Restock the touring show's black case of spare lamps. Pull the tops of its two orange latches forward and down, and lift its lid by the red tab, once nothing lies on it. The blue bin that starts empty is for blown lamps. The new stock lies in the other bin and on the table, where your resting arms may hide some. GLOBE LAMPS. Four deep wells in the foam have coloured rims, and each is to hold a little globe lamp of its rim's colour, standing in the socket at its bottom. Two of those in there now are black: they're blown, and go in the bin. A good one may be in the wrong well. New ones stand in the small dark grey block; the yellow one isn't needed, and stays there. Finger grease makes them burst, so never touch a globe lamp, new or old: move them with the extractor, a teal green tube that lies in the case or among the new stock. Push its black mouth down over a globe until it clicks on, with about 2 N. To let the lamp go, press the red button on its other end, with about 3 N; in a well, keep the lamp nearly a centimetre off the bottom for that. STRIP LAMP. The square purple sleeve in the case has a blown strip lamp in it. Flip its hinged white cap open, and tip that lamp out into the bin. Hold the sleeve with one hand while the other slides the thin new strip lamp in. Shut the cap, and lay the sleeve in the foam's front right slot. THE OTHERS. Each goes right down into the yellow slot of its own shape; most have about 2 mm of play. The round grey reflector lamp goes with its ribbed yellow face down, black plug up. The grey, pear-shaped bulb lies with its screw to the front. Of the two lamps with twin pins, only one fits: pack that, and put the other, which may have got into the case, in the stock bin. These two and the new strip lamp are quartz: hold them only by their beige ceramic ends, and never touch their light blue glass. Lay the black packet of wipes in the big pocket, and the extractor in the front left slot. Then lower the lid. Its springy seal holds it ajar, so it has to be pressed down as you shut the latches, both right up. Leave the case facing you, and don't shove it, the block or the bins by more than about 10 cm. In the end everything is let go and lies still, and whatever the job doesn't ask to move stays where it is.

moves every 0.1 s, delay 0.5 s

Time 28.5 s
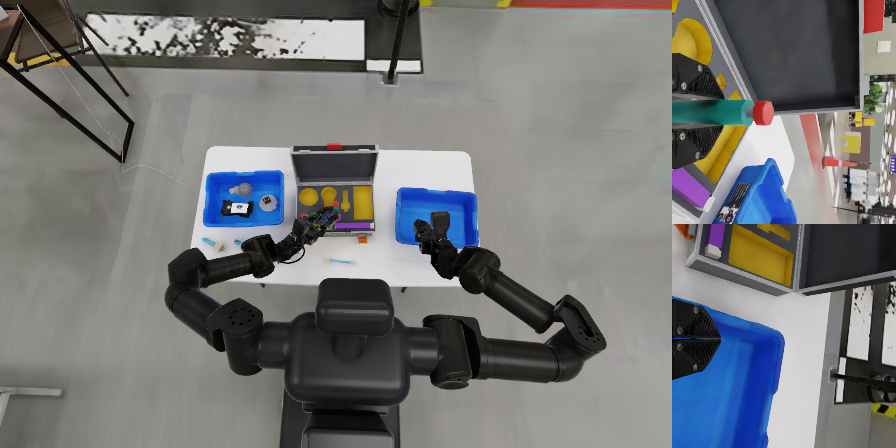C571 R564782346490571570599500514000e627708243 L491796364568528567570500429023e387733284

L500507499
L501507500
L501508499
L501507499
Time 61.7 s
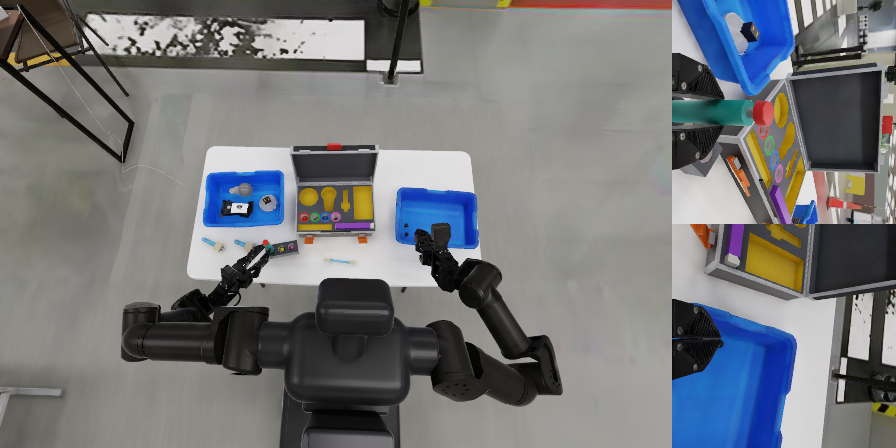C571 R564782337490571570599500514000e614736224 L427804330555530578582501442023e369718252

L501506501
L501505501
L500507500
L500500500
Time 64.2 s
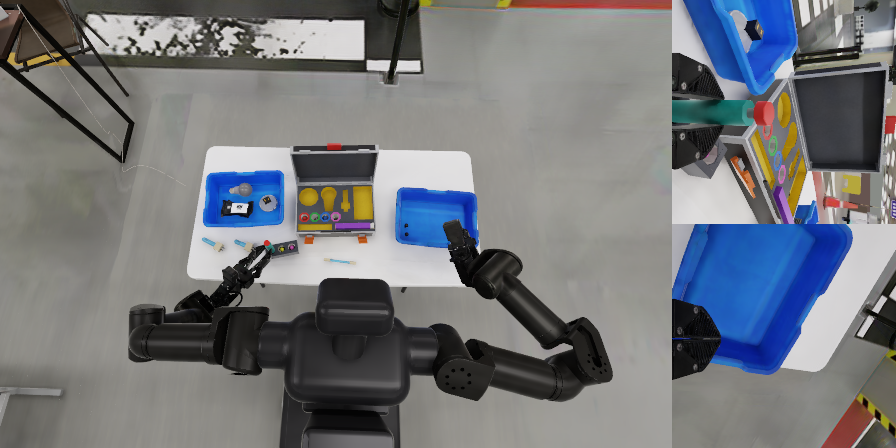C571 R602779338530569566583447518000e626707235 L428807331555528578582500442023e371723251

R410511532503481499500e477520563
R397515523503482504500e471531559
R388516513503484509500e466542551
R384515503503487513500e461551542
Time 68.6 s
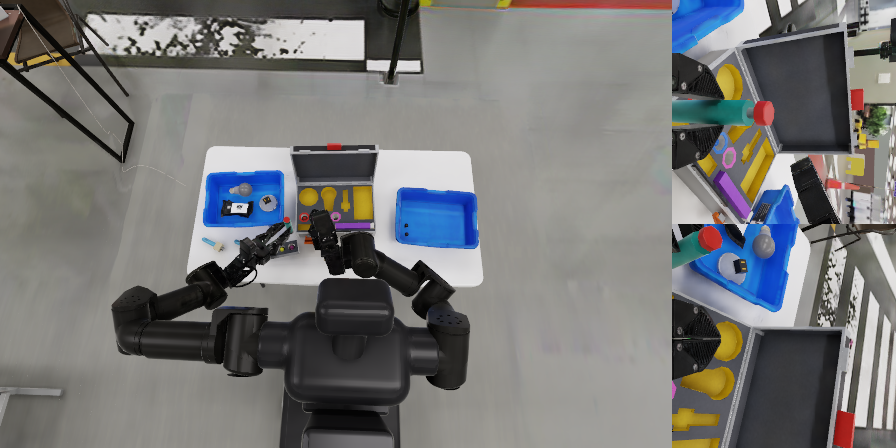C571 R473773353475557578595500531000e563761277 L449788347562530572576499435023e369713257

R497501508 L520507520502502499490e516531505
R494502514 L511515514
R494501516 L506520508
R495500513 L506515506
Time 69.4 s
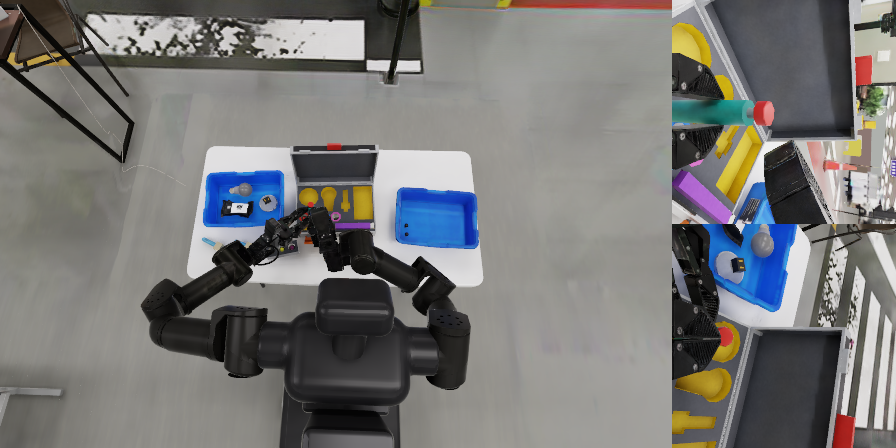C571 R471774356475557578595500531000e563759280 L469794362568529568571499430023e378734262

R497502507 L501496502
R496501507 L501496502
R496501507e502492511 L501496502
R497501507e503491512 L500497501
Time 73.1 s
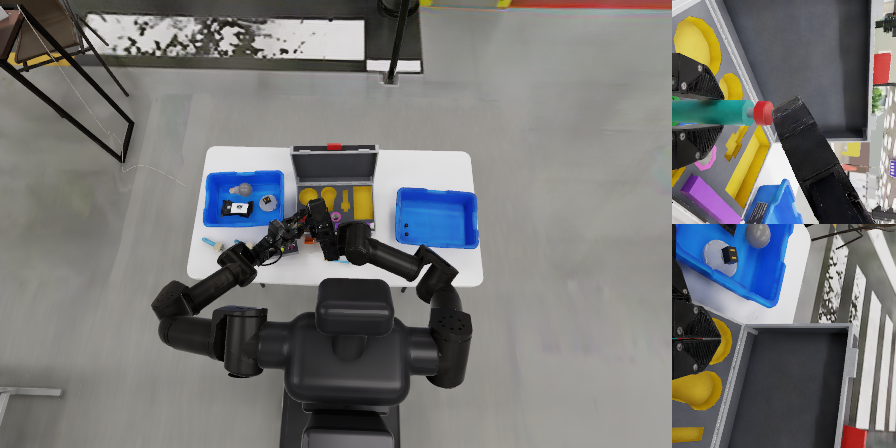C571 R469781365475557578595500531000e565754288 L470799363568528568571500430023e381739263

R501507499 L501498502
R501505498
R500503498
R500503498
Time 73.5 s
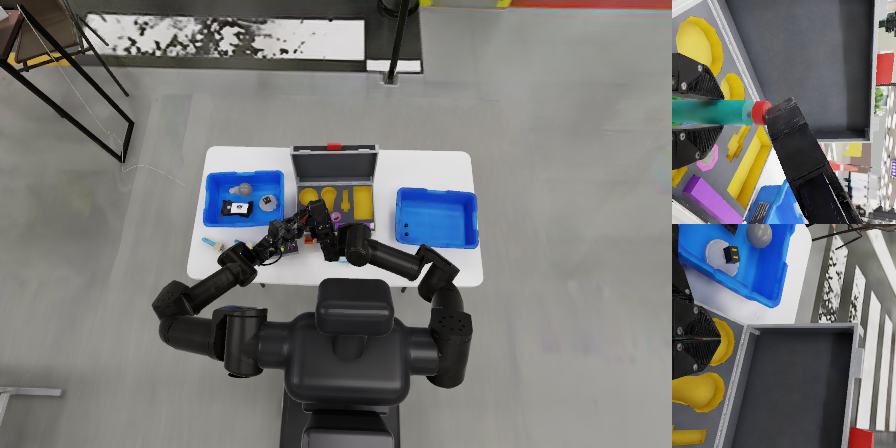C571 R469784365474557578595501531000e566753288 L470800364567528568571500430023e381739263

R500503498
R500504498
R500503498
R500503499
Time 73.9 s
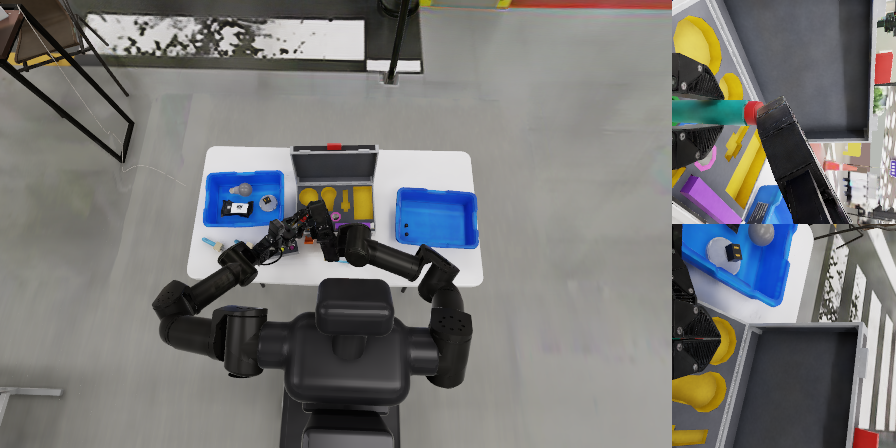C571 R469785365475557578595500531000e567753288 L470800364568528568571500430023e382739263

R500502499
R500502499
R500502499
R500502499
R503490491
R506478482
R504478487
R508480488 L497488495
R515484481 L494473491
R515486480 L493472491
R520487490 L488485482500498501490
R528488499 L481495473499496501490
R530488503 L480500470498496501490
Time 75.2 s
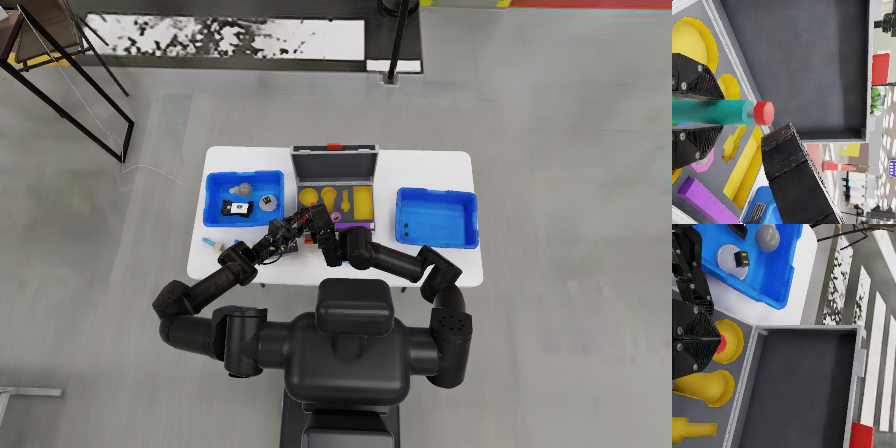C571 R471781359475559577595500531000e569753287 L470798364568527568571500430023e381738263

R529488502 L480504469498496500490
R531488502 L478508468498496500490
R530488503 L479511468498496501490
R516490503 L480514470498496501490
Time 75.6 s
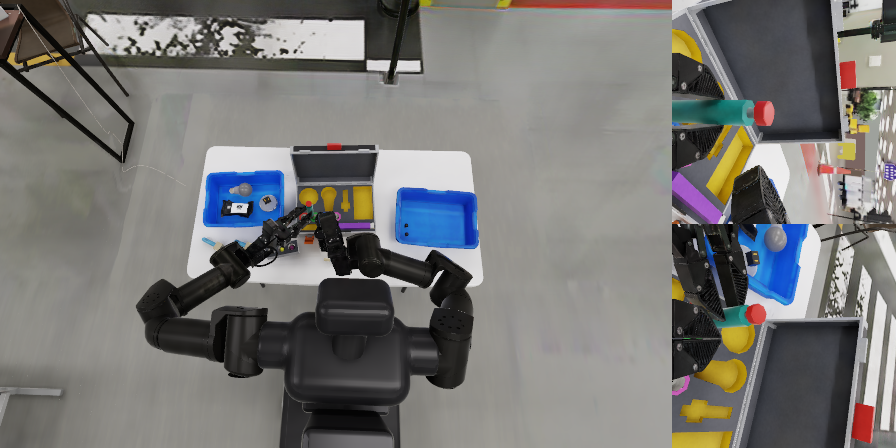C571 R479778352475559577595500531000e577753283 L466787360566526570573501432023e375729261

R504492502 L481518471498497501490
R499493502 L481520473498497502490
R499494502 L487515482498498502490
R500494503 L492516487
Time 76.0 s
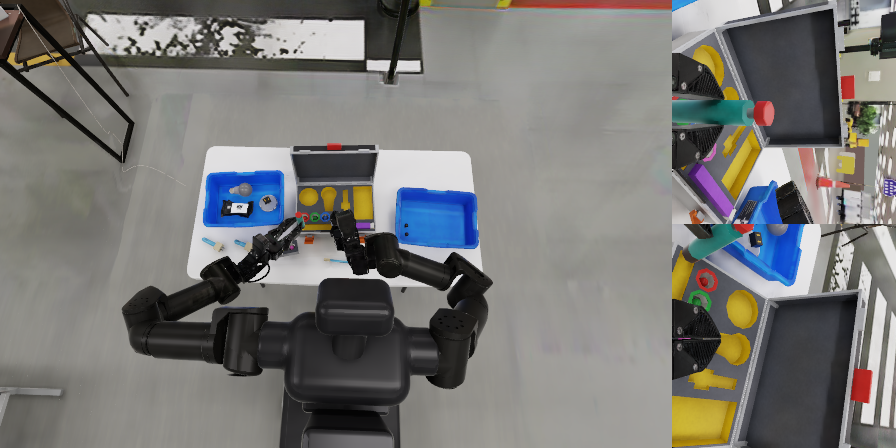C571 R492776352475559577595500531000e588750280 L457787349561526575577500437023e371721256

R500494503 L493517491499499501490
R500495502 L494519491
R500497501 L495516492
R500498501 L496514493499499500490e502509493
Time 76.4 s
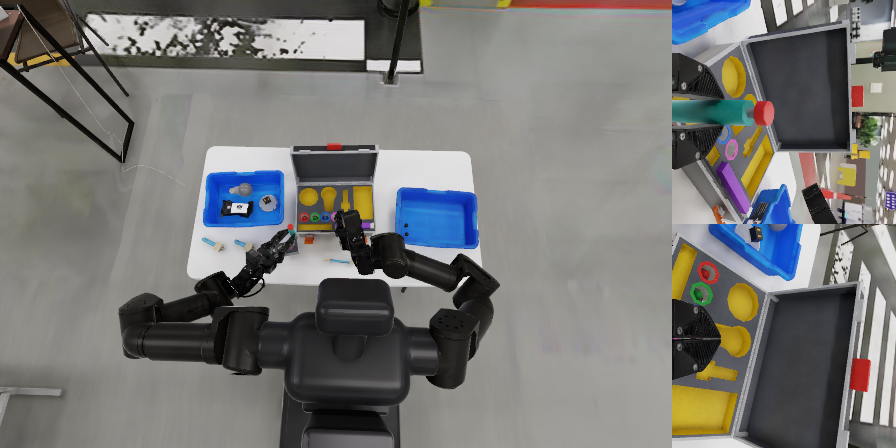C571 R494775352475559577595500531000e591748279 L451791340558527577580500440023e369718254

L497512493e502508493
L497511494
Re497504497 L496510495
Re497504497 L497510494
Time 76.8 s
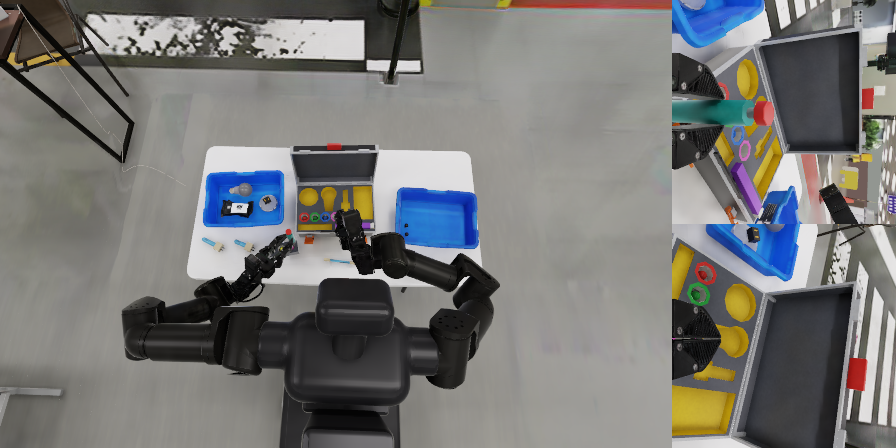C571 R494774353475558577595500531000e591748279 L449795337557527578581500441023e370720252

R498501499 L498509495
L499507495
L499505496
L499504496
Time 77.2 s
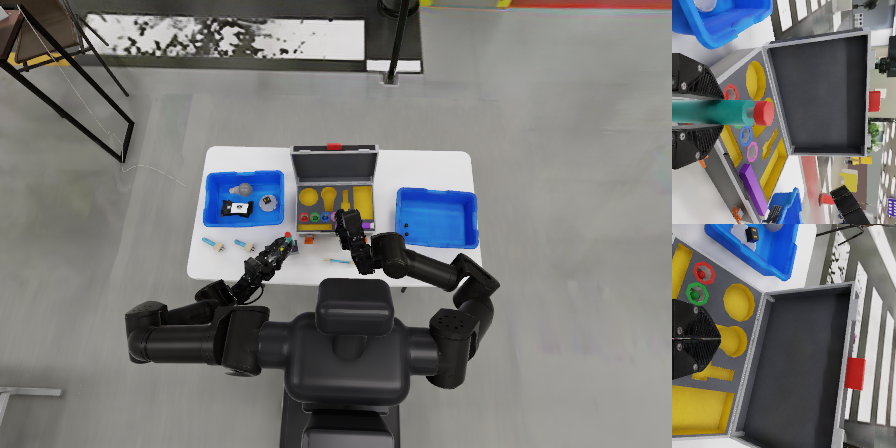C571 R495774353475558578595500531000e591748279 L448799336556527578581499442023e371722251

L499504496
L499504496
L499503497
L499502498
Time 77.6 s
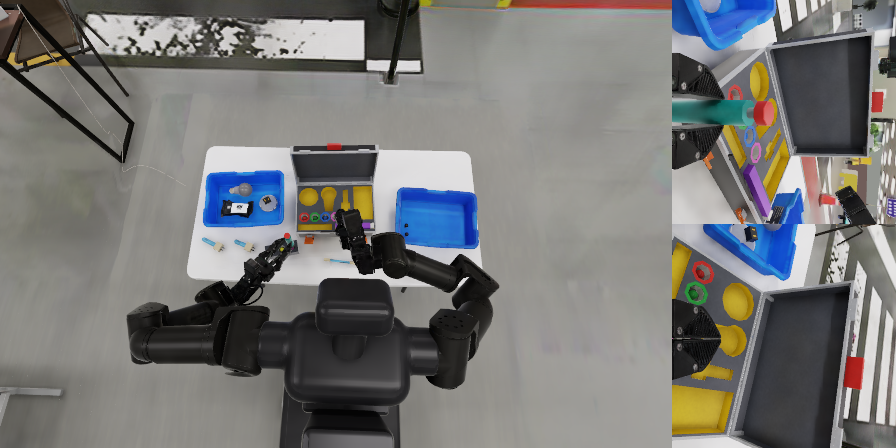C571 R494774353475558578595500531000e591749278 L447800336556527578582499442023e371724250

hold
hold
hold
hold
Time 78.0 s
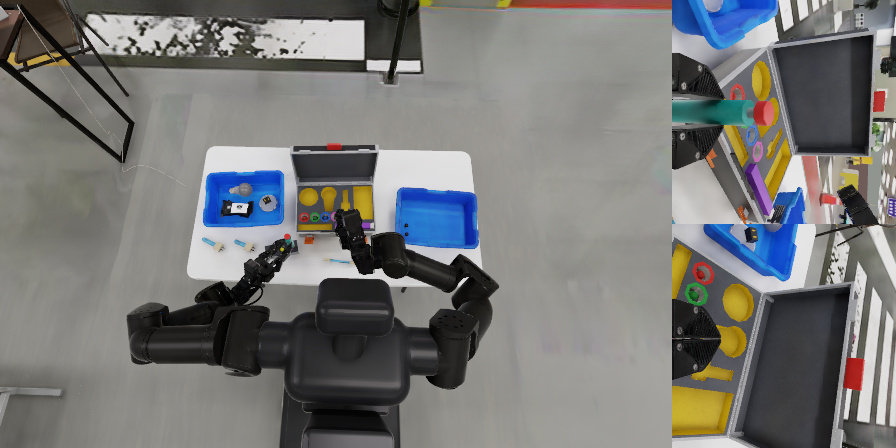C571 R494774353475558577595500531000e590749278 L447801335556528578581499442023e371724250

L500501500
hold
L501503500
L501506499
L500508500
L500507501
L501504501
L501504501
L500506501
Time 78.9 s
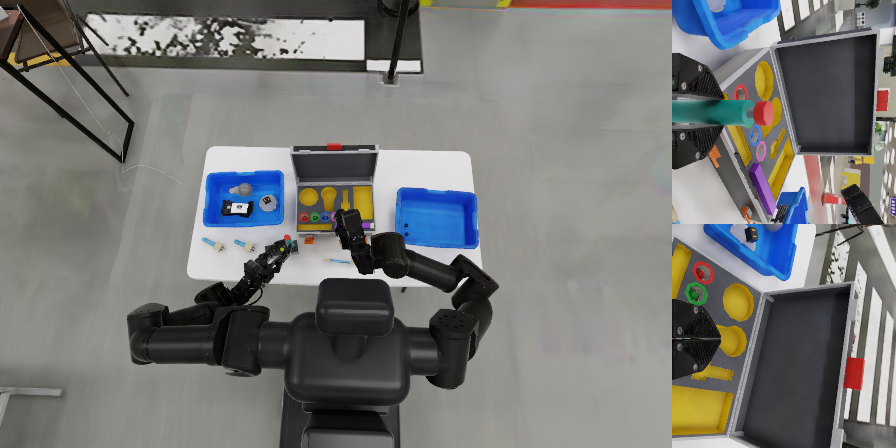C571 R494774353475558578595500531000e590749278 L447802334556528578581499442023e371724250

L500505501
L500506501
L501506501
L501504501
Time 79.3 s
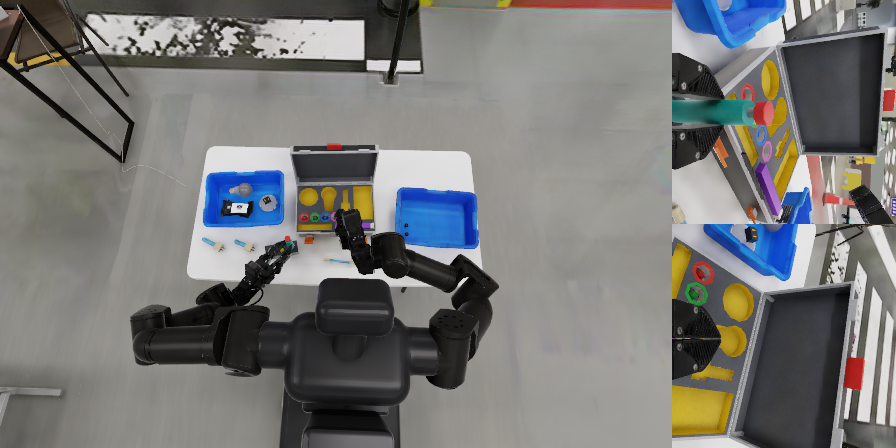C571 R494774353475558578595500531000e590749278 L447805334556528578581499442023e372726249

L500505501
L499507500
L499507500
L500500500500500500490
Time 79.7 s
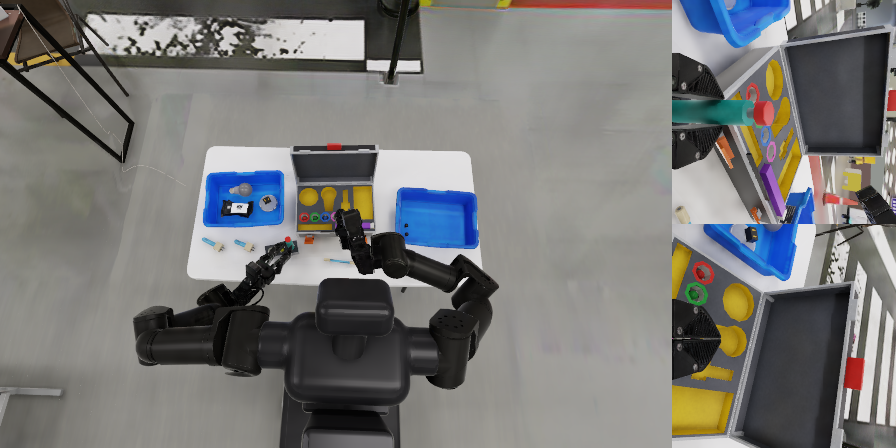C571 R494774353475558578595500531000e590749278 L447807334556528578581499442023e373728249

hold
hold
hold
hold
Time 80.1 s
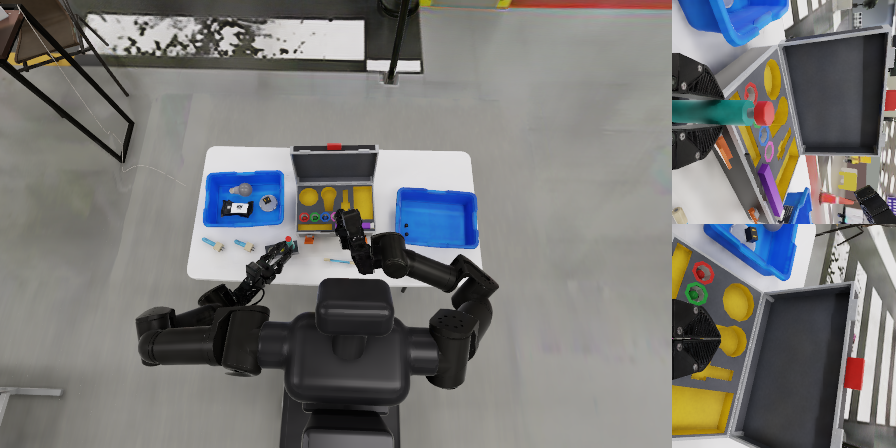C571 R494774353475558578595500531000e590749278 L447807335556526578581499442023e374730249

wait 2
L500493501
L500485502
L501475503
L501471502
L509469507
L517469511501502499490
L519469514502503499490
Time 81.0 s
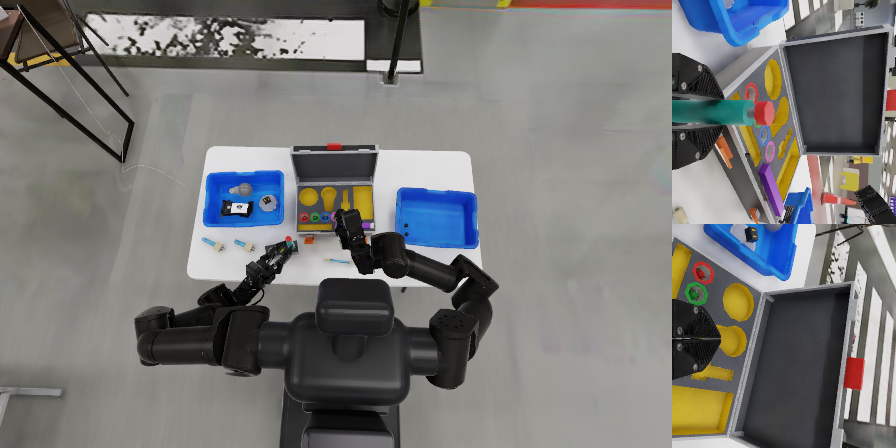C571 R494774353475558578595500531000e590749278 L447806334556528578581499442023e373728249

L522476517501503499490
L528480520501503499490
L530480521502503499490
L531483522502503499490
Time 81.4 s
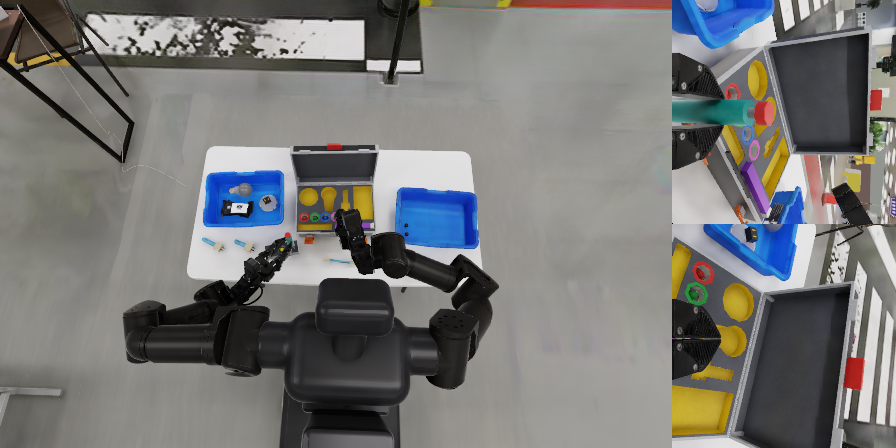C571 R494774353475558578595500531000e590749278 L449797336556528578581499441023e370720251

L532487523501503498490
L531487522501503498490
L531489523502503499490
L532491523502503499490e516530506
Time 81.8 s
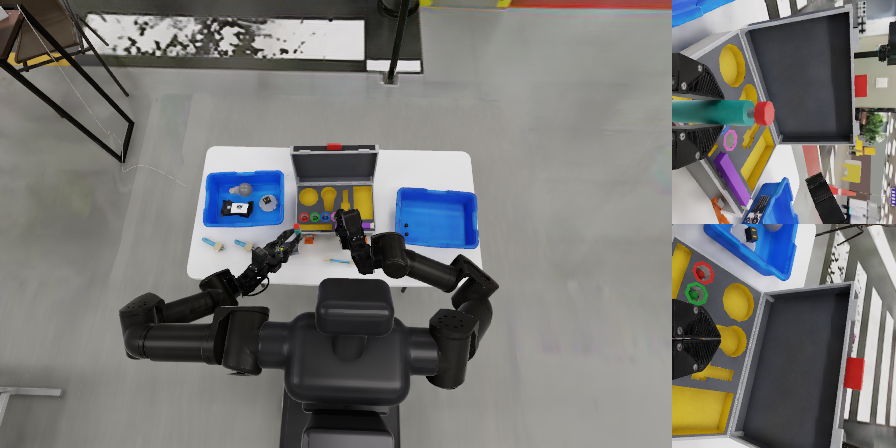C571 R494774353475558578595500531000e590749278 L458789342559529575579499438023e370719254

L531493523502503499490e518530507
L529496524502503499490
L530500524501503499490
L529501522501503499490
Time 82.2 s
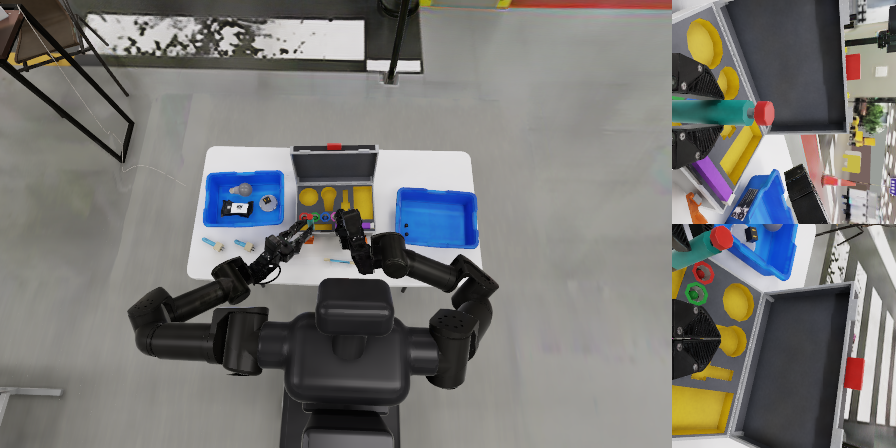C571 R494774353475558578595500531000e590749278 L470787349562529573576499435023e373727256

R497500508 L521511516
R495501514 L513518511
R496500516 L508522506
R498500514 L507515506
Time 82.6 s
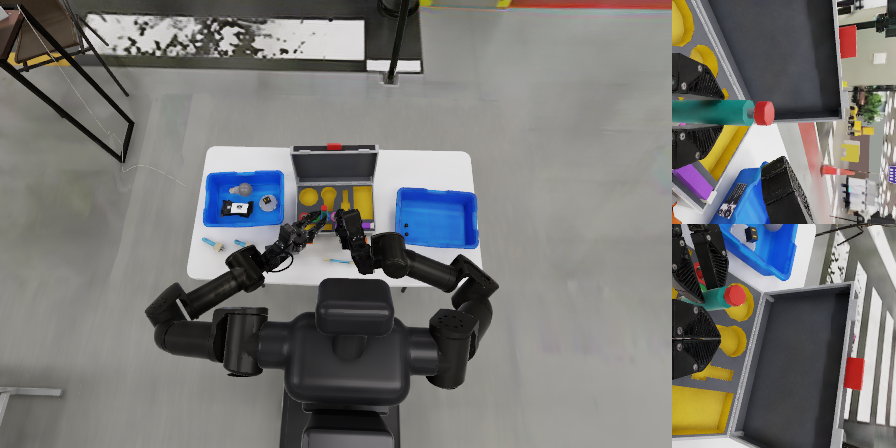C571 R494774353475558578595500531000e590749279 L482787358566528570573499432023e380738260

R499500509 L505508505500501500490
R498501509e495503501 L503500503
R497502509 L501496503e502503498
R498503509 L501497502e502503497
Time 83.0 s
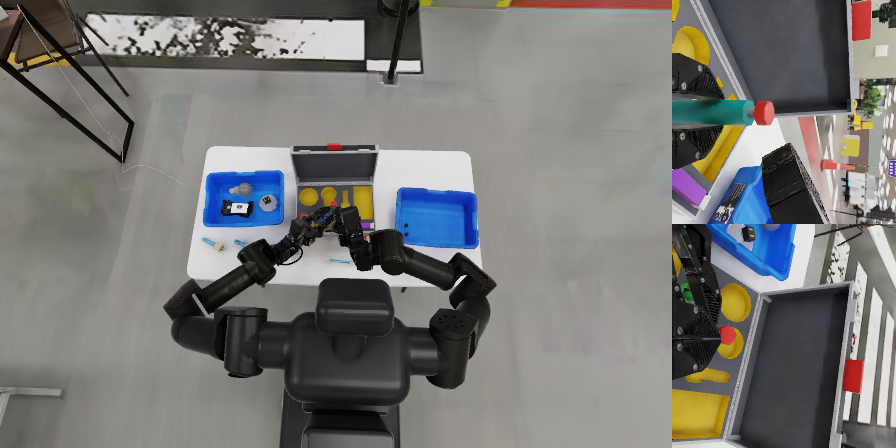C571 R493775356474558577595501531000e589749280 L489793363567528569571500430023e388747263

R499503508 L502496501
R498501508 L502496501
R498501508 L501497501
R498501508 L500498501
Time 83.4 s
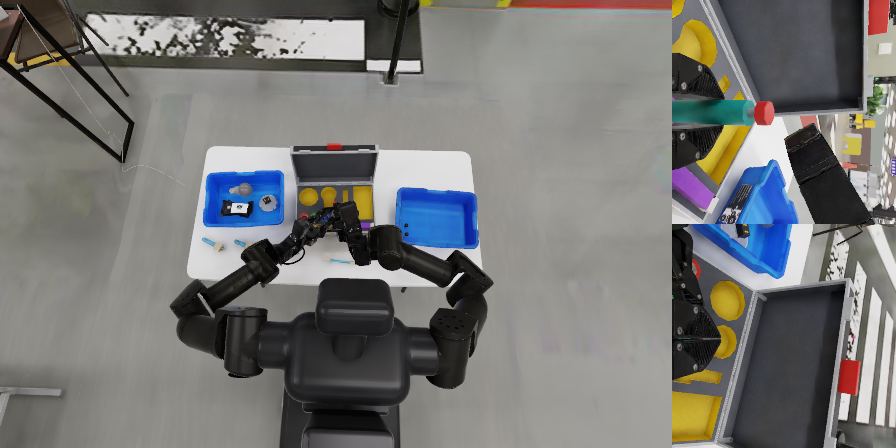C571 R492775360474558577595500531000e587749282 L490797364568528568571500429023e390749264

R499501505
R499501502
hold
hold
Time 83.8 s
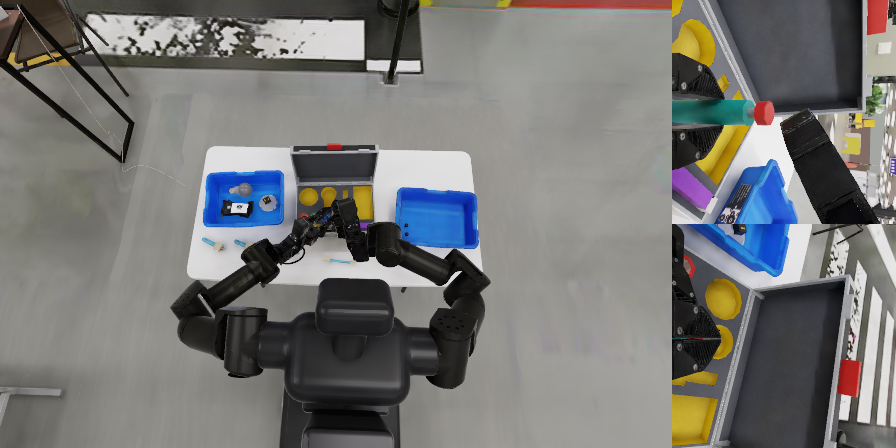C571 R491776363475558577595501531000e585750283 L491796364568528568571500429023e391750264

hold
hold
L501501499
R500501500 L501501498
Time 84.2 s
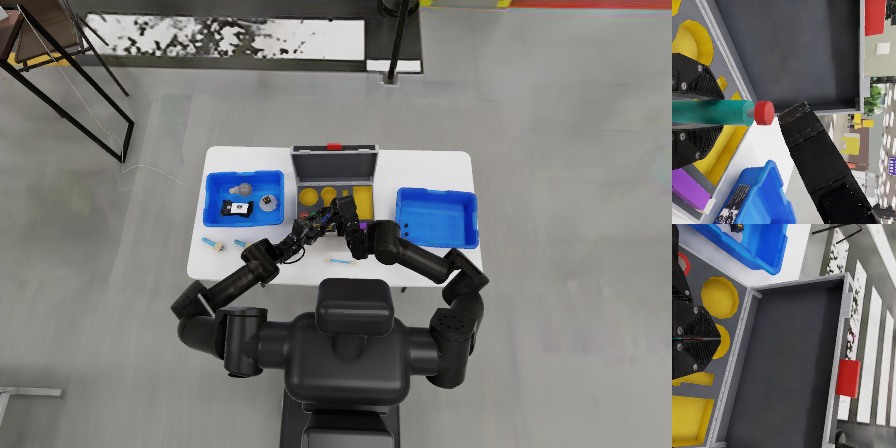C571 R491777365475558577595500531000e584750283 L491796364568528568571500429023e391750264

R500504500 L500503499
R500506500 L500506500
R500508499 L500509500
R500509499 L500510499
R501507499 L499507499
R501504499 L499504499
R501502499
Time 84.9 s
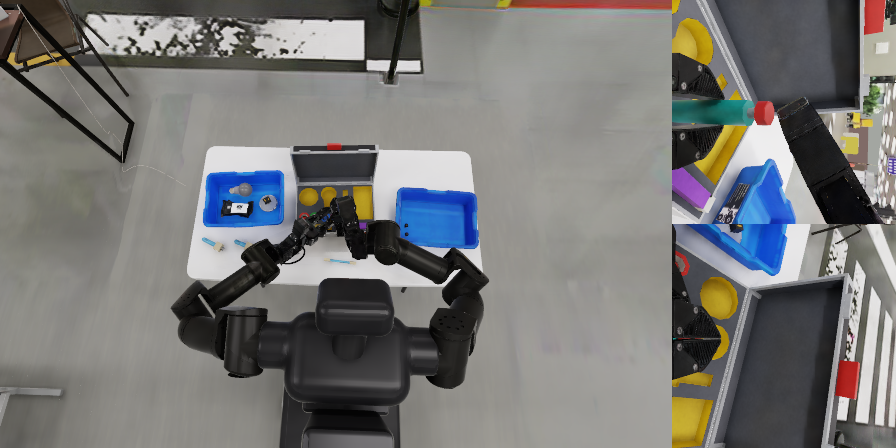C571 R490777365475558578595500531000e584750283 L491796364568527568571500429023e391750263

R501502499
R501502499
hold
hold
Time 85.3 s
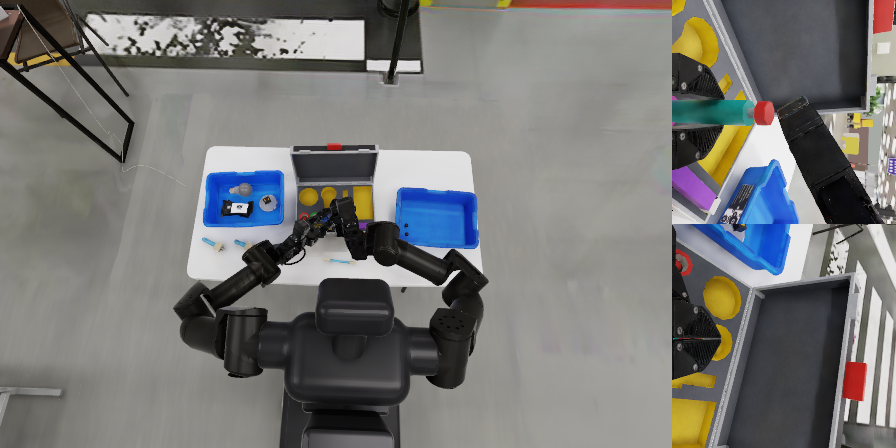C571 R490779365474558578595500531000e584750283 L491799364568527568571500429023e392751263

hold
R501504501
R501508502 L500501501
R501508501
R500507500
R500507500 L501499501
R500507499
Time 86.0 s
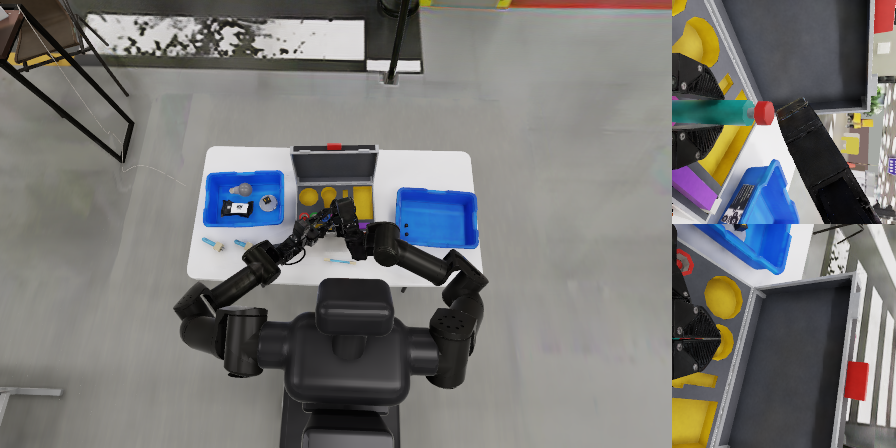C571 R490780365475558578595500531000e584750282 L491799364568527568571500429023e392751263

R500508499 L501499502
R500510499 L501498502
R500510499 L501498502
R500506499 L501498501
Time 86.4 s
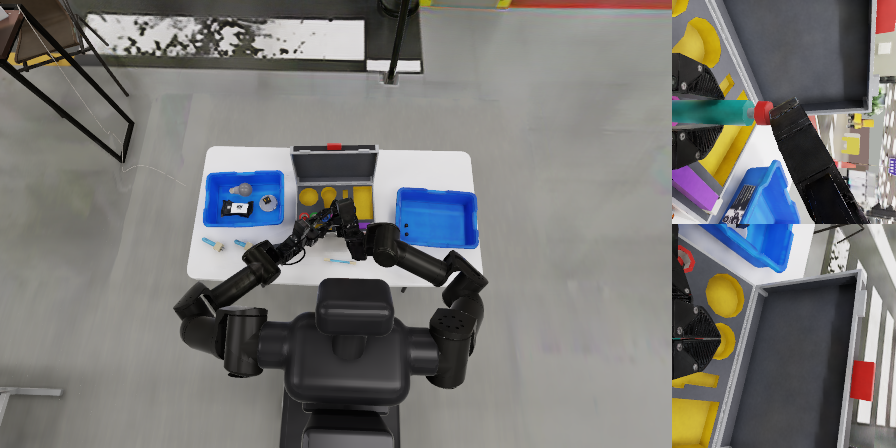C571 R490782365475558578595500531000e584751282 L491799364568528568571500429023e392751263

R500503499
R500503499 L501498501
R500503499 L501498501
R500502499 L500498501
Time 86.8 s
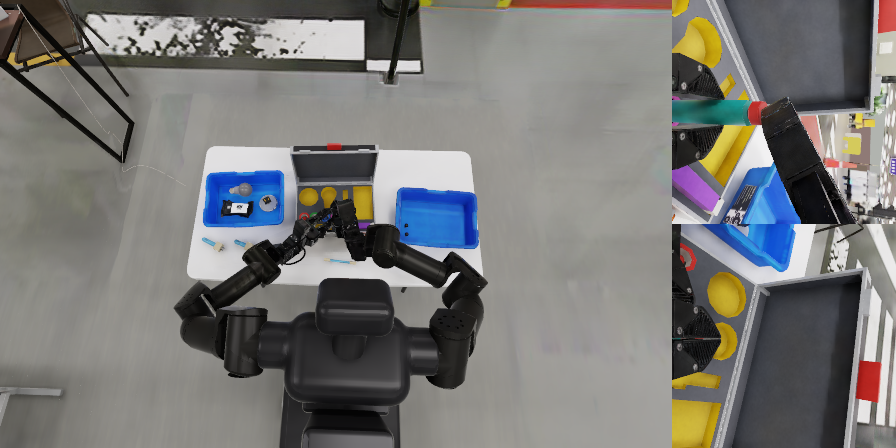C571 R490785365475557578595500531000e584751281 L491800364568528568571500429023e392751263

R500502499 L500498501
R500502499 L500498501
R500502499 L500498501
R503491489
R507480478
R506475477
R517480485502499501514 L498489498501498503490
R528489488502499501509 L497475496502497505490
R532494491502501500508 L497469495502498505490
R529495497501500500513 L496480494503496507490
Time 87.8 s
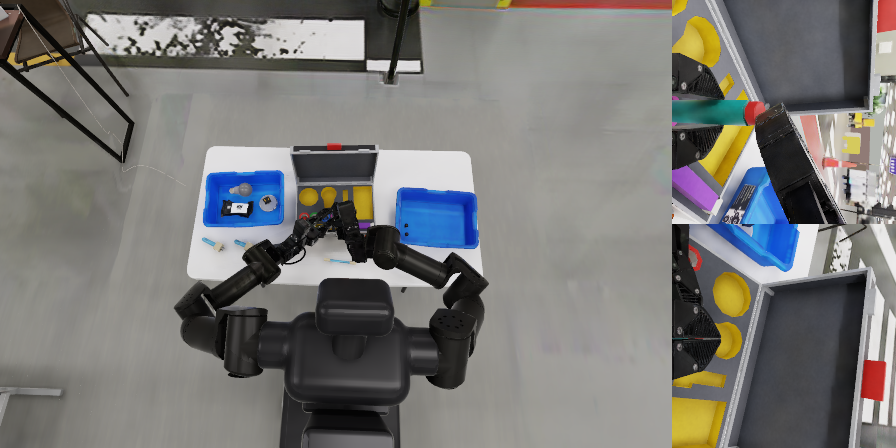C571 R492784362475559577595500531000e586751280 L491799364568527568571500429023e392751264

R532498504501500501512 L494487494504495509490
R537499510502501501509 L495492491504495510490
R524498506 L496496493502497507490
R524497506501500500513 L497496493502497507490
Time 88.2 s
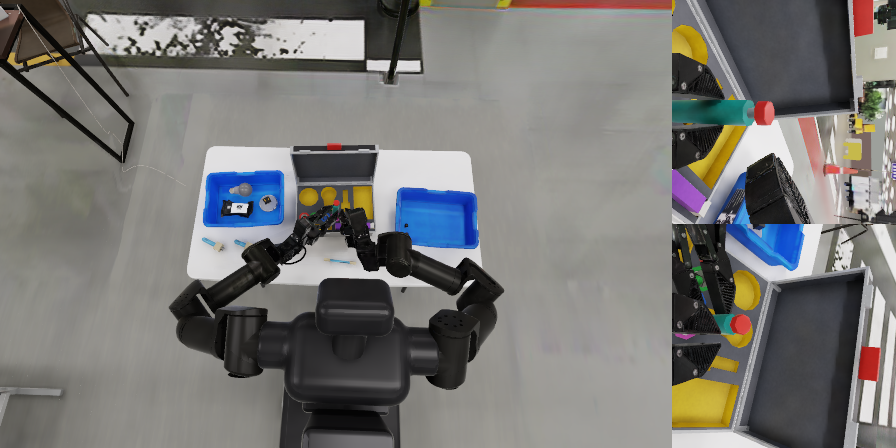C571 R500780355475558577595500531008e595748275 L491792364565529570573504431023e389748264

R528498507501500500513 L493495494503495510490
R538500510501501500510 L495491491504495511490
R524499507 L497493493503497507490
R526499507502501500513 L497494493503498508490e501501498
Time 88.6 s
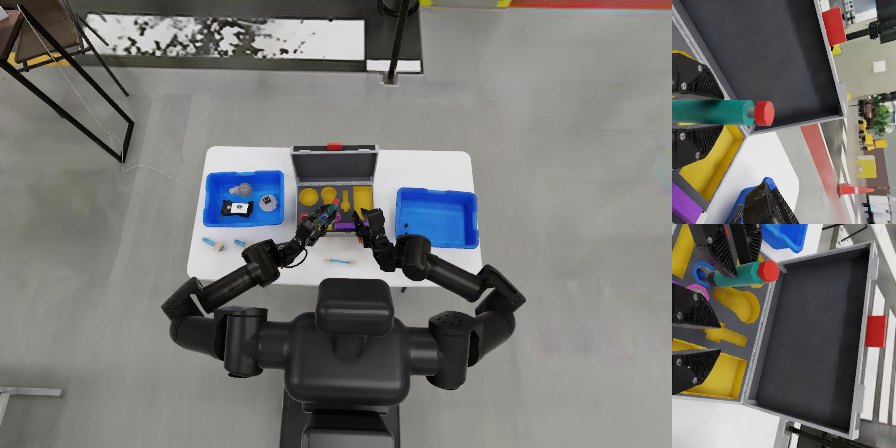C571 R513781356475558577595500531019e605742268 L489786362557531576576516437023e386745264

R529499507502500500512 L492495493503498511490e500500500
R539502509501501499509 L494490492504498511490
R525499508 L495494495503499508490
R525499507501501500513 L495495495503500508490
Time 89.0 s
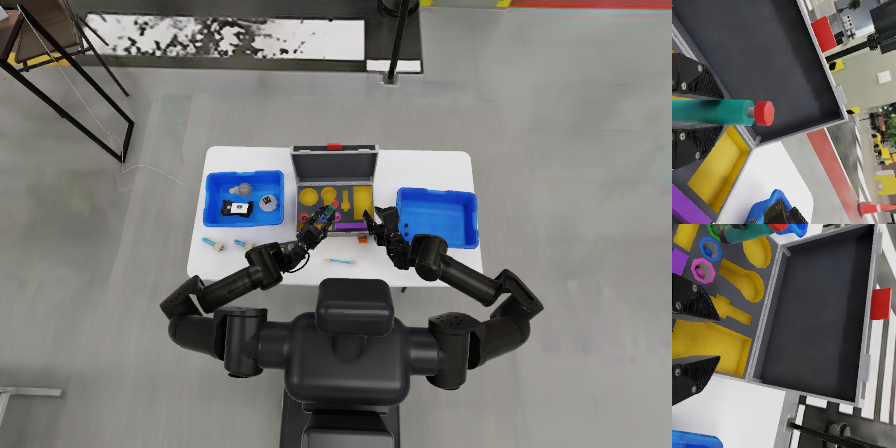C571 R524783358474559577595500532032e612735264 L487782360548534581577528443023e386744264

R529499507501500501513 L492497494503501511490
R539501510501501499510 L492494493503502513490
R525499508 L494496495502501509490
R510497505 L493497495503502511490
